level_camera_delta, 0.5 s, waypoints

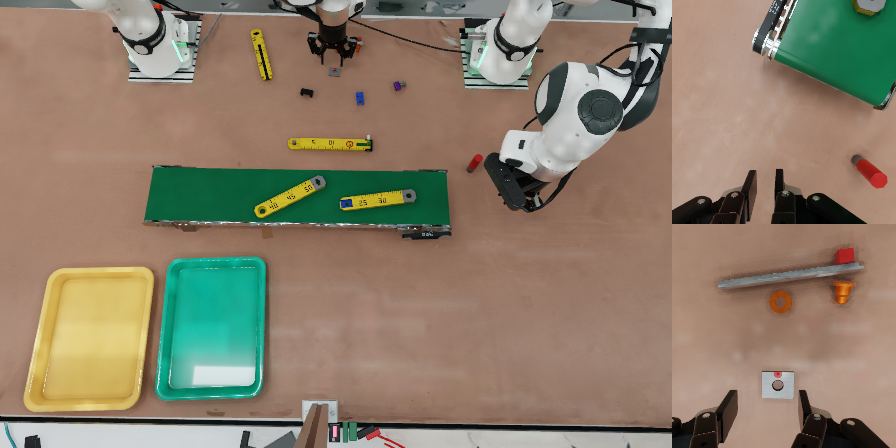R 0 989 844, 0 100 1, 99 0 -14, 55. L 413 874 361, 0 100 0, -40 -1 92, 20. Camera 1036, 1 95 32, 100 -1 0

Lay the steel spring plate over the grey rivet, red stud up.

R507511498499500500500 L500500500500500500501
